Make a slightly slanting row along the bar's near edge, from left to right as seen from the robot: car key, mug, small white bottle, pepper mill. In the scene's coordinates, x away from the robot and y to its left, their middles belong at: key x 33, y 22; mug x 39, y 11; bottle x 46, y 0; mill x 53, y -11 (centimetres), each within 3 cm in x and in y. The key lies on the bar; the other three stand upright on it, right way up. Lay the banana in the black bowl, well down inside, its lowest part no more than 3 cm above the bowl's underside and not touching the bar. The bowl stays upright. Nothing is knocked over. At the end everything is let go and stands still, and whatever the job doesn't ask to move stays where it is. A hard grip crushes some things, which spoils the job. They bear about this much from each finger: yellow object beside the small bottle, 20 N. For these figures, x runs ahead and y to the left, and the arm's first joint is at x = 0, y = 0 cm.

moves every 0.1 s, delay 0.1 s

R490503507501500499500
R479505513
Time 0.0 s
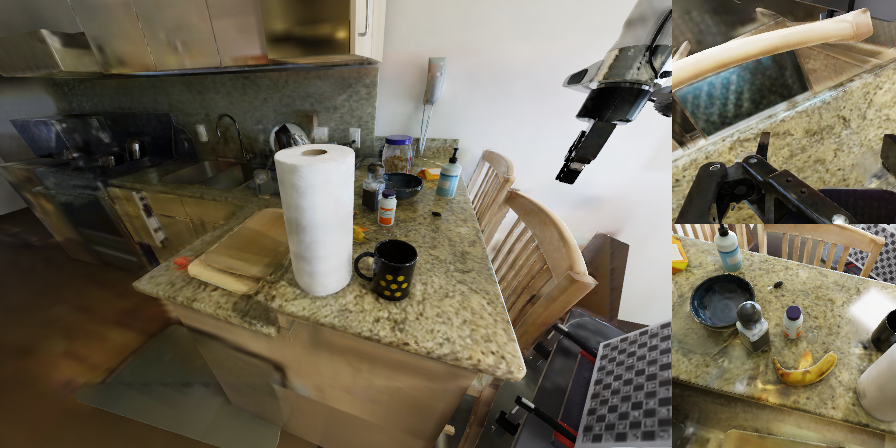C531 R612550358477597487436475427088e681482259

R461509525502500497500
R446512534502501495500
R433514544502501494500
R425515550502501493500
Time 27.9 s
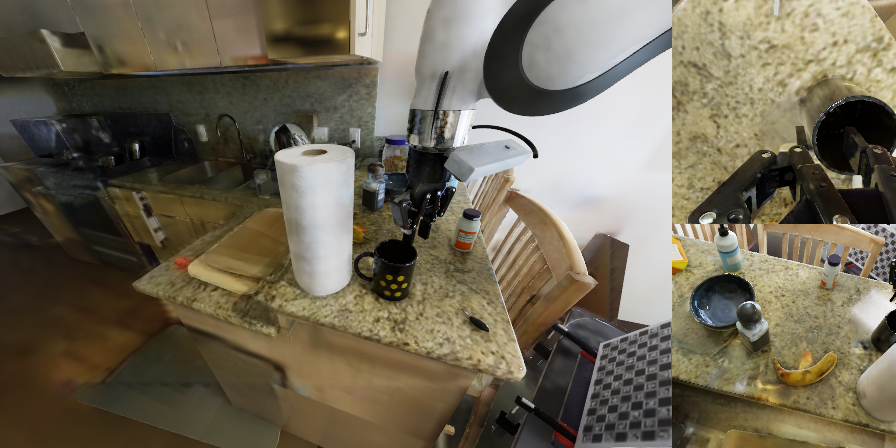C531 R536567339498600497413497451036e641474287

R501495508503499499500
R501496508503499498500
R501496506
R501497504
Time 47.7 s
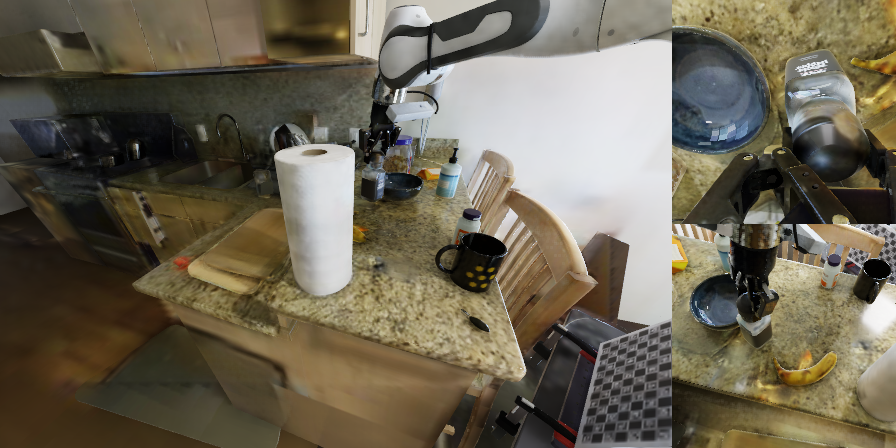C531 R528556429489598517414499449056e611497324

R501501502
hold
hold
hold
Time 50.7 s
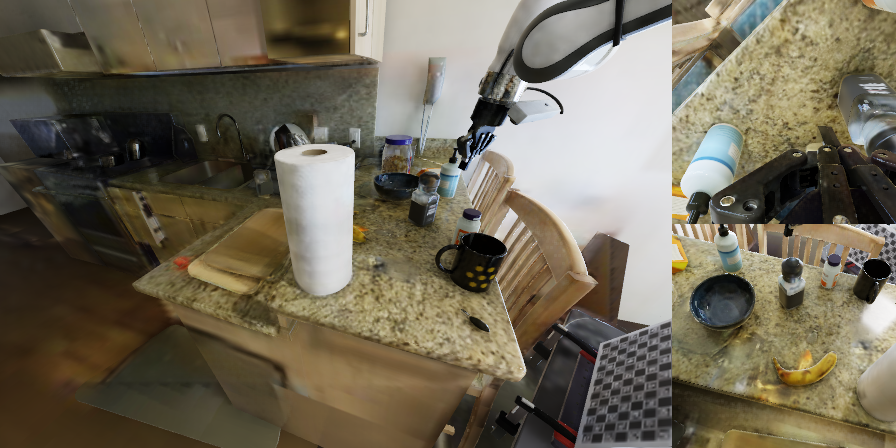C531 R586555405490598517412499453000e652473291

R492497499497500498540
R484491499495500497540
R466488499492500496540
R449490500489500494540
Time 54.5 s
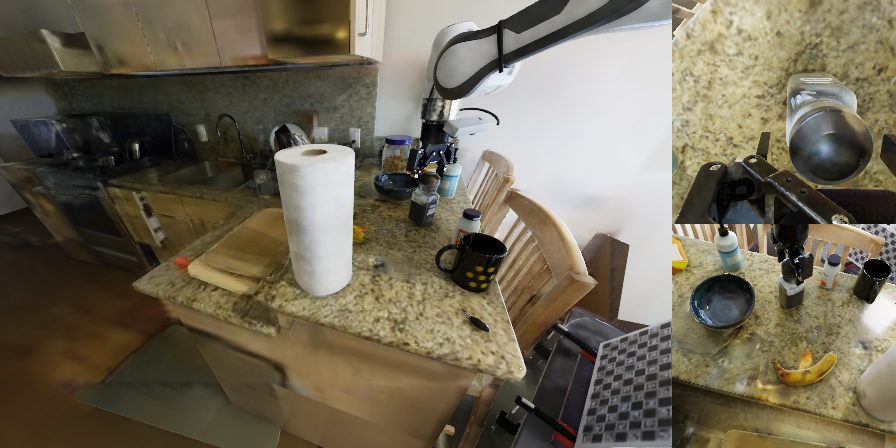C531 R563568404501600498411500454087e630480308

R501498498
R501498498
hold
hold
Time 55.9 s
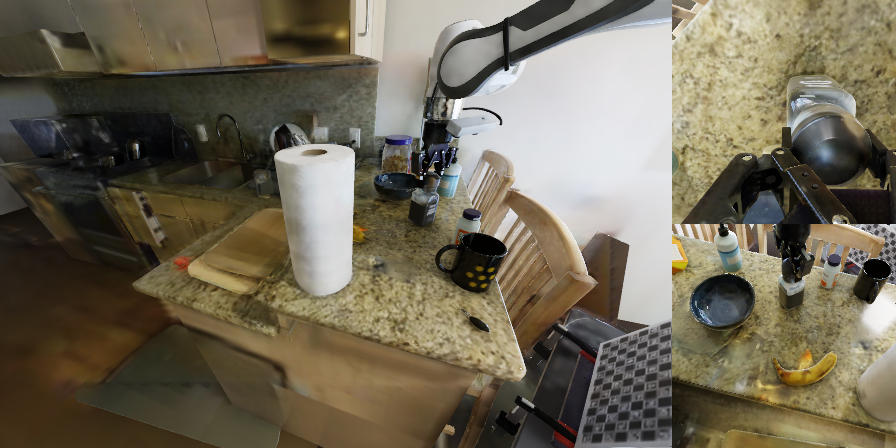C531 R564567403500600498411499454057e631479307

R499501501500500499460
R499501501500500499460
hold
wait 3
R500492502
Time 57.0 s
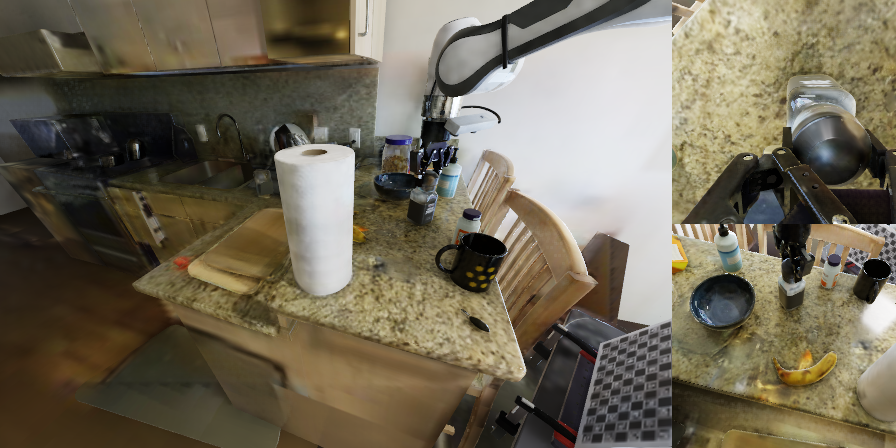C531 R562565404500600499412499453056e631479307

R505473500
R506482499
R507487498
R507488498
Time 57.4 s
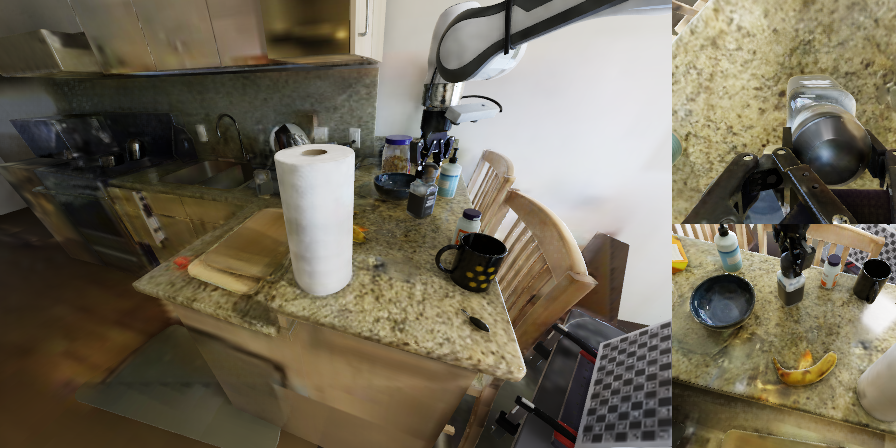C531 R562560404500600499412499453056e631479307

R507488499
R506488499
R505491500
R504494499
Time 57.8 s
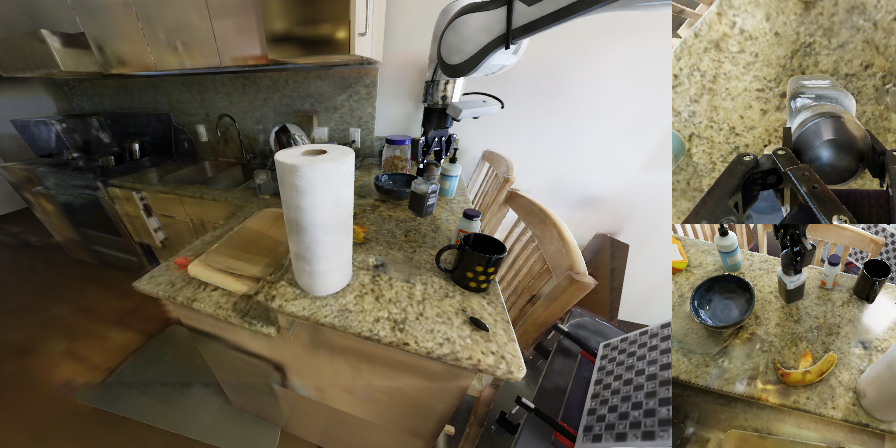C531 R562558404500600498412499453056e631479307

R503497499
R502500499
hold
R501502499
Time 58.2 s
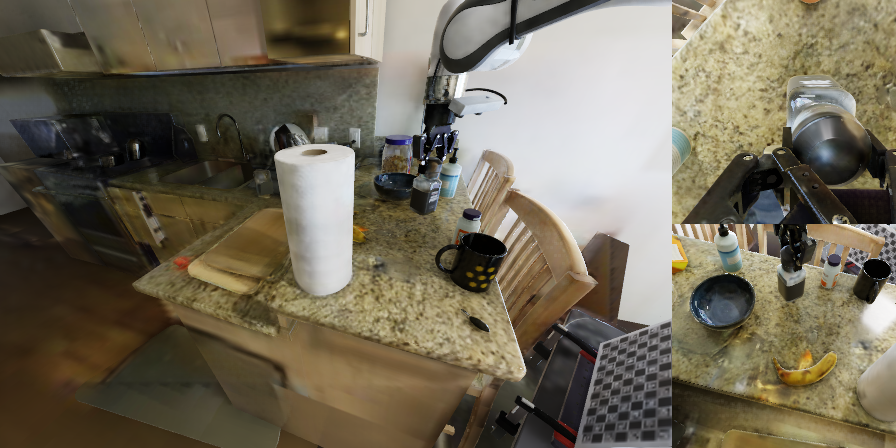C531 R563557404501600498411500454056e631479307

R500502499
R500502499
R500502499
R500502499
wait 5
R509500500
R520500500
R538500501
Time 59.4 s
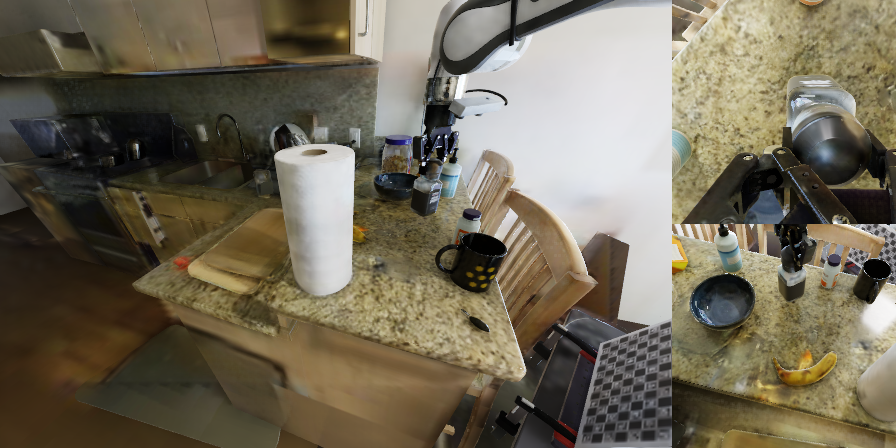C531 R564558404501600498411500454056e632479306

R553500503
R561503503
R562505503501497503490
R551511501502497503490
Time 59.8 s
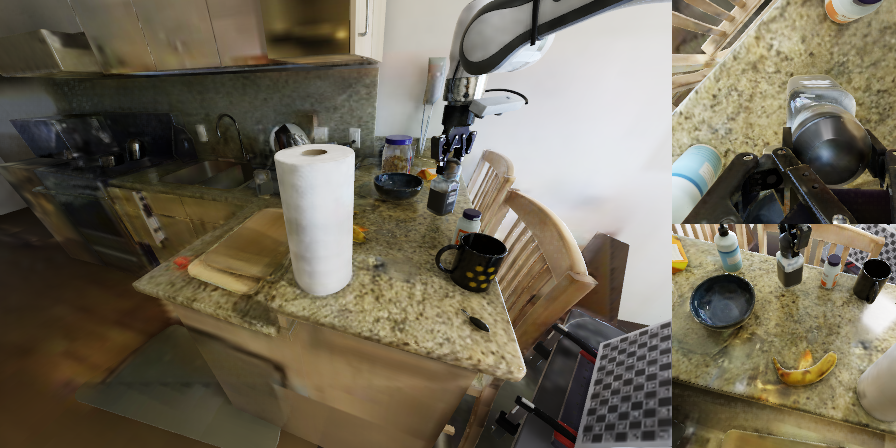C531 R579558405503600497410501456056e637477303

R539516499502497503490
R522519498502497502490
R510521499502496502490
R503518501502496502490
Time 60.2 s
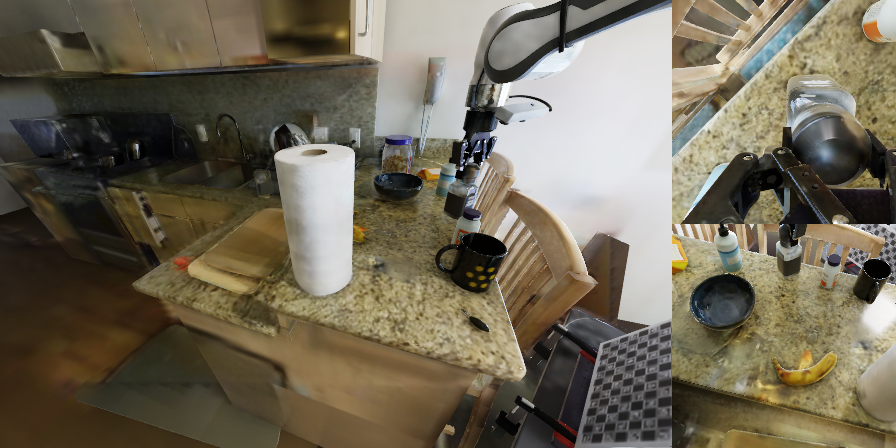C531 R591562404502600497410500456056e643475300

R501515503502497502490
R501510504501497501490
R500507505501497501490
R501503504502497501531
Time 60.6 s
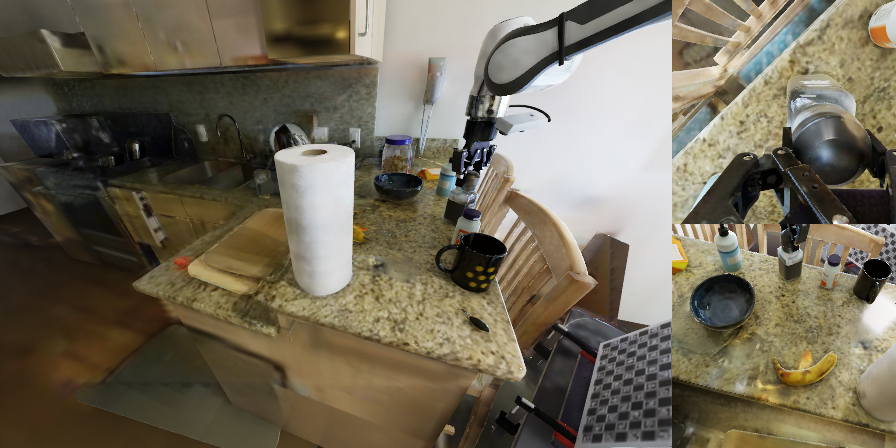C531 R591567403501600497411500455056e644475299

R501501504502498502531
R501500504502498502531
R501501503501498501524
R501502503501498501515
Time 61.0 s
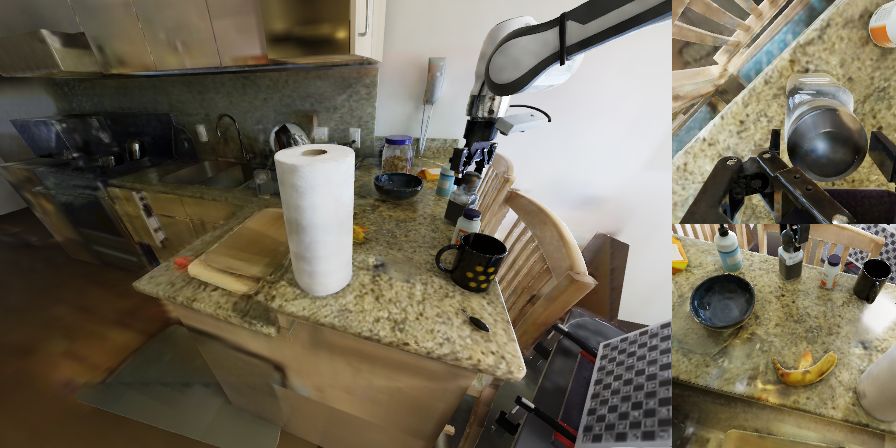C531 R591566403501600498411500455073e644475299

R501504503501498501506
R501504503
R501503502
R501501502
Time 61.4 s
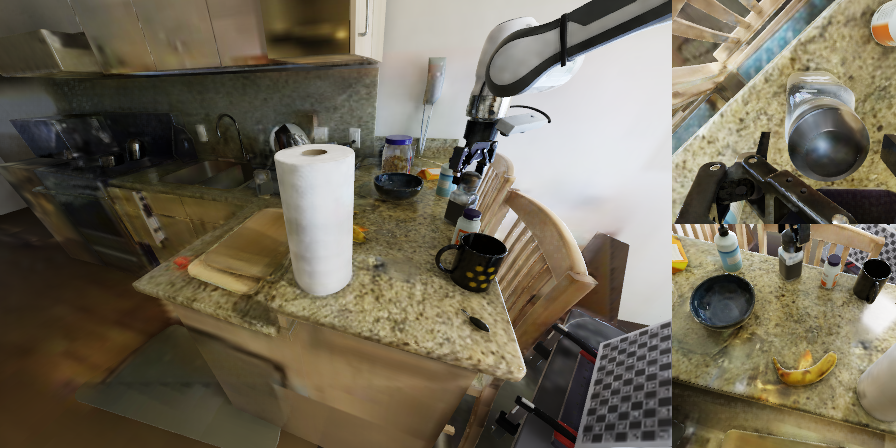C531 R591567403501600499411500454088e644475299

hold
hold
hold
hold
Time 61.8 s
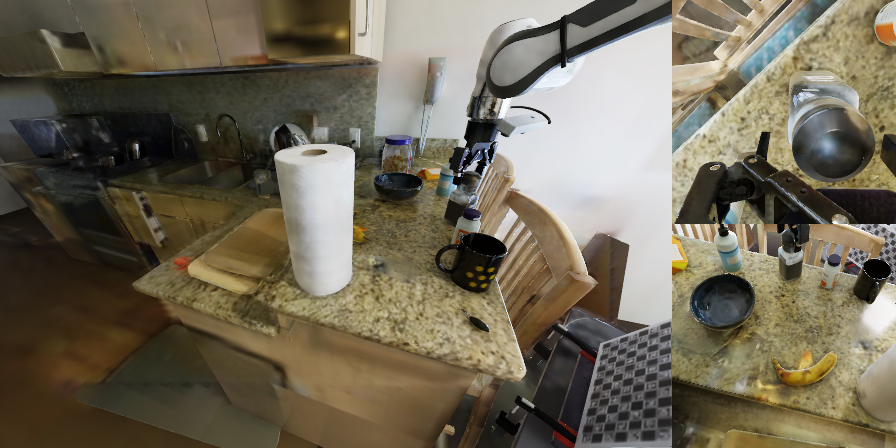C531 R592567404500600499412500453088e644475299

hold
R499489500
R499478500
R496459499
R493444497
R469451490501499502470
R446465483503499503470
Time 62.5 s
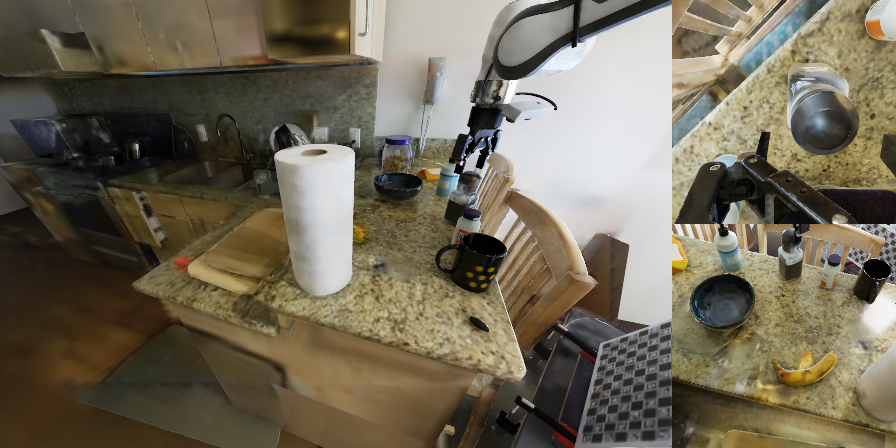C531 R590557405498600501412499453086e646474297

R427490476504499504474
R418508474503500505484
R416521477504501506493
R418529479505501507500
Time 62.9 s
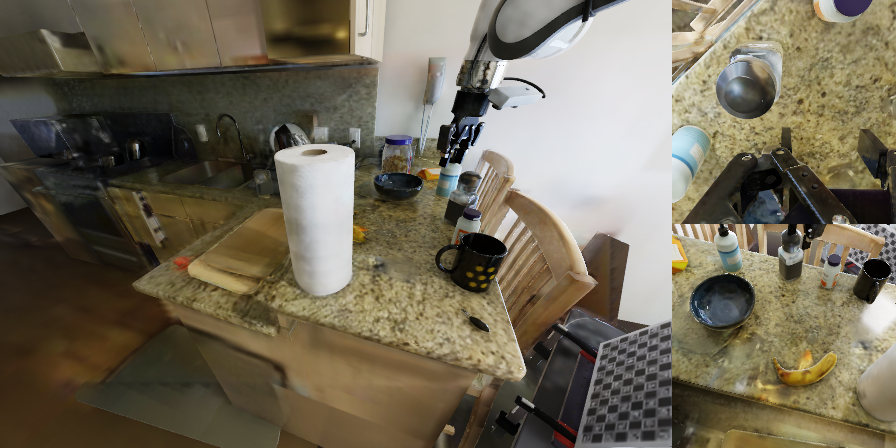C531 R574551399494600506414498449058e645474295

R420533481505502507500
R420534480505502507500
R420533480504502507500
R419533480505502507500
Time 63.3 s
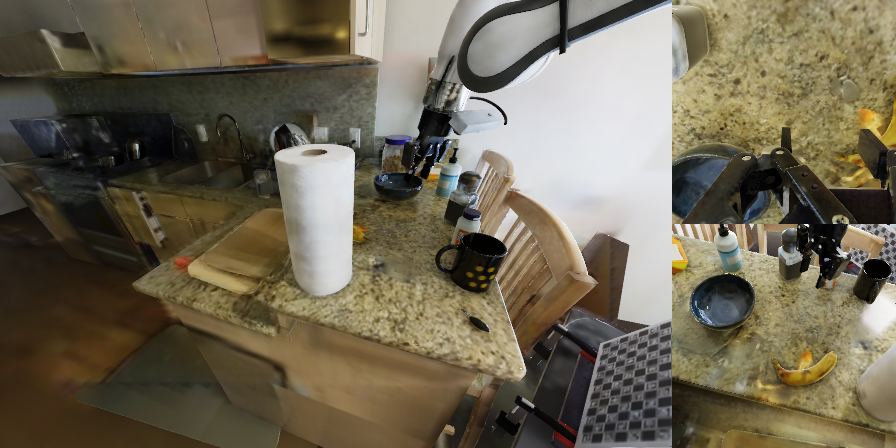C531 R547559392486598514415495447058e638475297

R420535482505502507500
R422538484505502506500
R429540489504502505500
R435541494504502504500
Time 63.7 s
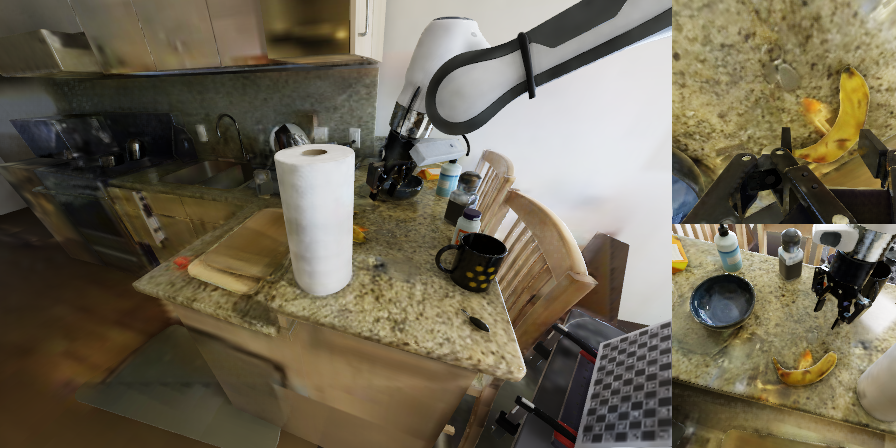C531 R527567386479596519416492446058e630477299

R447540502504502502500
R456539506503502501500
R468533509
R476528510
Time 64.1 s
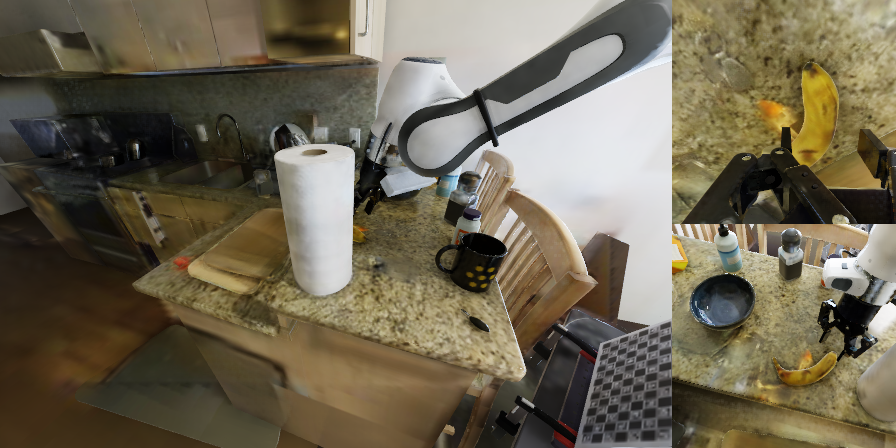C531 R511580383475594522417491445058e620482303

R484518509
R488510507
R490505505
R492503504
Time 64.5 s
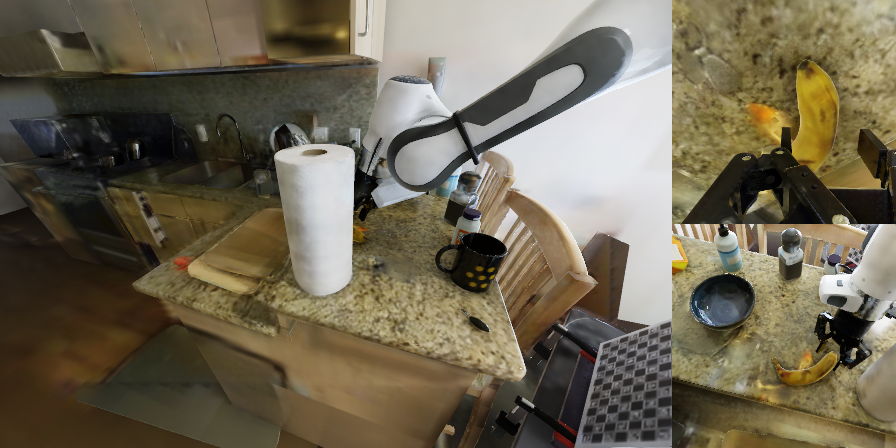C531 R508585384475594523417491444058e616485305

R493503504
R493504503
R494505503
R495504501
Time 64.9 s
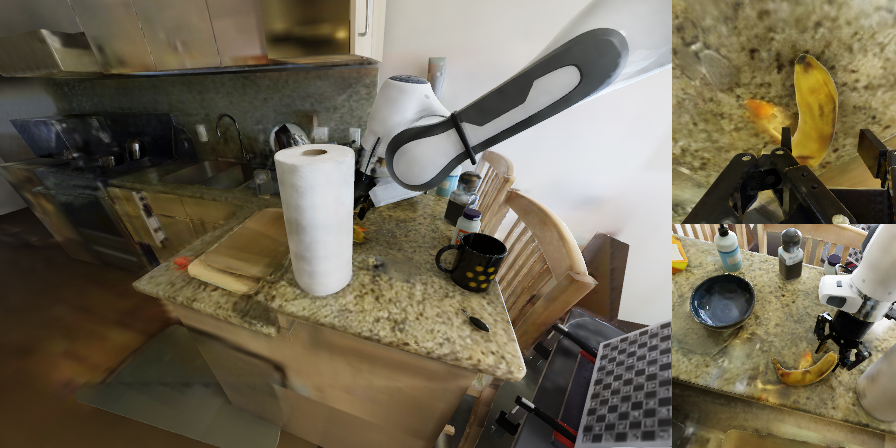C531 R507584385474594524417491446058e615485306

R498503500
hold
hold
R502498499
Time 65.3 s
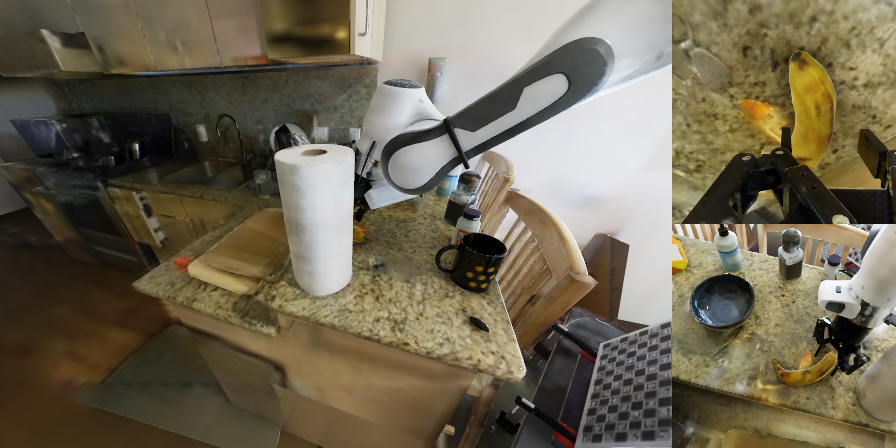C531 R505586386475594524416491446058e613486307

R503499499
R503499499
R503499499
R502499499
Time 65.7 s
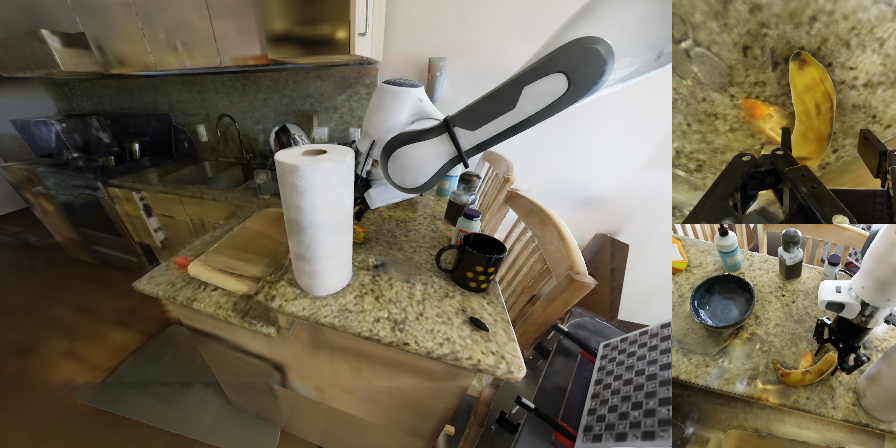C531 R505586386475594524416491446058e613486307

R502499499
R502499499
R502499499
R500507504
R498515508
R495524510
R491531511
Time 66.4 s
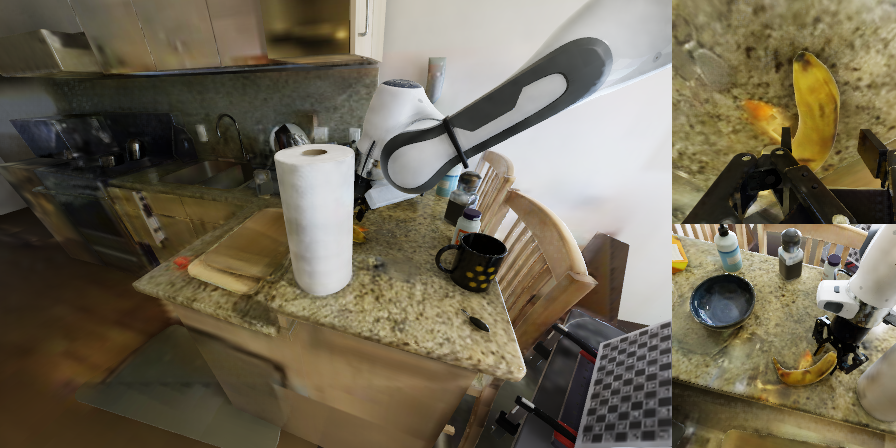C531 R506587386476594523416492447058e613487307

R488530510
R485526510
R486518509501499503500
R488510508501499503500
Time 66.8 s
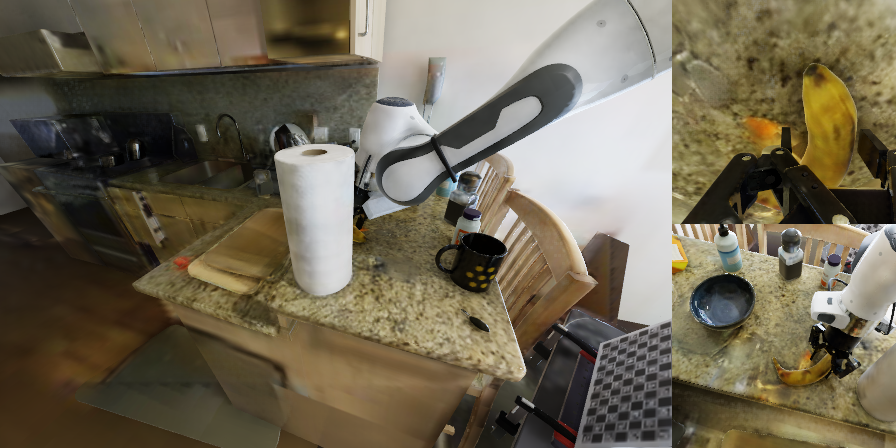C531 R506594387478595522415493447058e610489309

R490505506501499503500
R491502505501499503500
R491503504501499503500
R492503504501499503500
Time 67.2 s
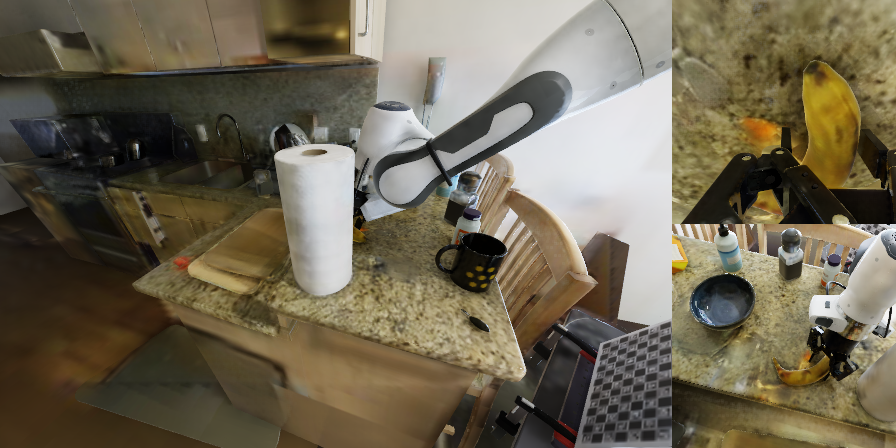C531 R505595388478595523415493447058e609490310

R493504503501499503500
R495504503
R497502501
hold
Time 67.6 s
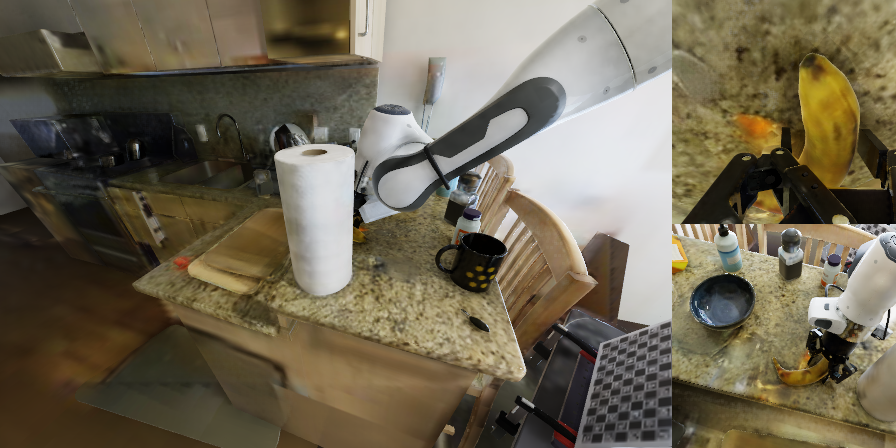C531 R504596389476594524416492447058e608491310

hold
hold
hold
R500500499500500500481
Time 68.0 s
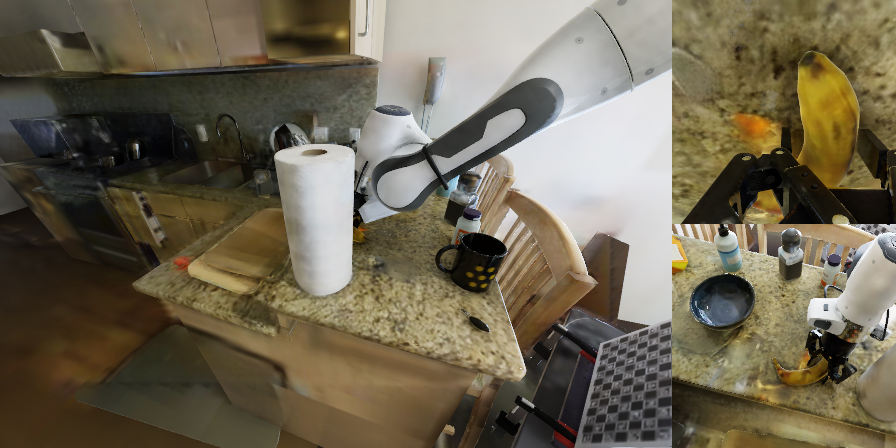C531 R503596389475594523416491447058e608491311

R500500500500500500481
R501500499500500500485
R501501499500500499494
R501501499
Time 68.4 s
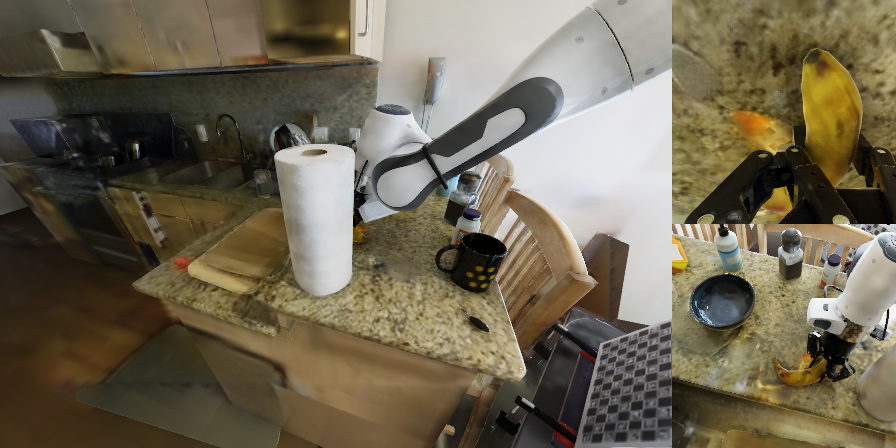C531 R503596390475594524416491446040e608491311

R501501499
R502501499
R501501499
R502501499
R502501499
R501501499
R501492499
R501483499
R501472499
R501462499
R502465500
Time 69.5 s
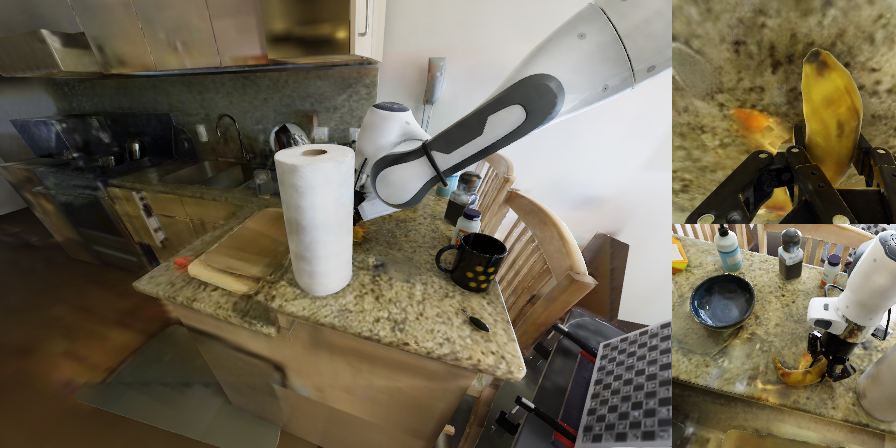C531 R503594389475594523416491446040e608491310

R503472500
R503482500
R503489500
R502491500
